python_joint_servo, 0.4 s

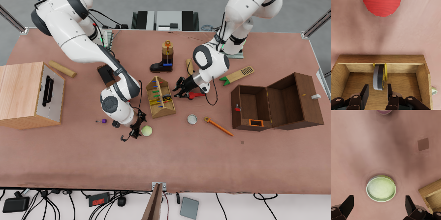R joints 20 51 14 -80 -2 139 136, 657 -108 64, 6 23 -97, -95 31 1, 88. L joints -21 22 -22 -127 -88 163 -60, 436 88 104, 11 -63 -77, 98 22 -4, 35. Camera 836 32 936, -32 -1 -95, -2 100 0
right.servo_j([0.347, 0.883, 0.236, -1.390, -0.027, 2.429, 2.381])
right.gripper.move(0.088)
left.servo_j([-0.368, 0.385, -0.386, -2.221, -1.541, 2.847, -1.044])
left.gripper.move(0.035)

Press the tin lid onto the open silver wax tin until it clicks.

right.servo_j([0.370, 0.975, 0.228, -1.324, -0.039, 2.468, 2.380])
right.gripper.move(0.089)
